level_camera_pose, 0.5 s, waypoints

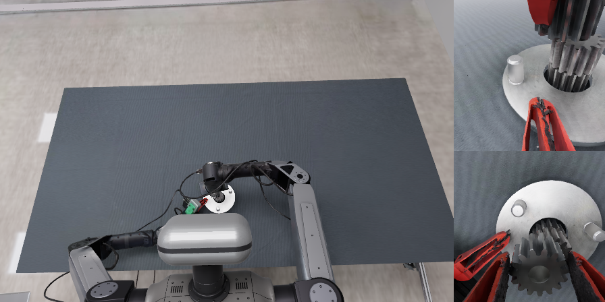R -63 1120 304, -2 100 4, 97 1 24, 42. L -105 1190 281, 66 30 68, 71 2 -70, 0. Camera 1205, -1 92 40, 100 1 0
R484780326498600504597501524042 L474797320566530568571502430000

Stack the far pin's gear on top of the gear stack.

R486780326498600505597501522025 L473800319565533568572500431000
